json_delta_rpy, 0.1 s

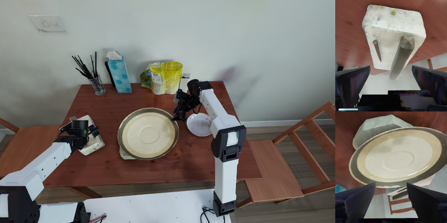R 412 -124 202, 3 64 -77, -97 21 14, 53. L 351 352 133, 56 38 -74, -62 78 -7, 74. Camera -71 -67 831, 63 -3 -77, -5 -100 0

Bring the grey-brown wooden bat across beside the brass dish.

{"right": {"position": {"x": 0.9, "y": 0.0, "z": -0.1}, "grip": 0.62}, "left": {"position": {"x": 2.9, "y": 5.8, "z": -1.3}, "rotation": {"roll": 0.4, "pitch": 0.3, "yaw": -0.7}, "grip": 0.85}}
